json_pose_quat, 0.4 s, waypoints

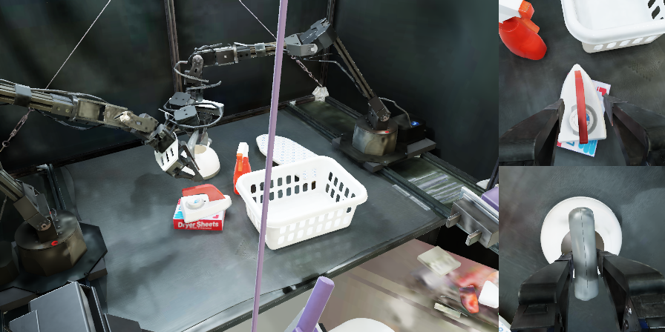R 194 42 110, -16 19 -97, 77 63 -1, 19. L -21 128 146, -16 -66 -73, -97 23 1, 37. Camera -778 414 699, 73 -41 -55, -49 -87 0
{"right": {"position": [0.194, 0.042, 0.110], "rotation": [0.116, -0.425, -0.896, -0.051], "gripper": 0.019}, "left": {"position": [-0.021, 0.128, 0.146], "rotation": [0.290, 0.579, -0.728, 0.224], "gripper": 0.037}}

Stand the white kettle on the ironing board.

{"right": {"position": [0.194, 0.043, 0.142], "rotation": [0.115, -0.427, -0.895, -0.058], "gripper": 0.000}, "left": {"rotation": [0.290, 0.580, -0.728, 0.225], "gripper": 0.038}}
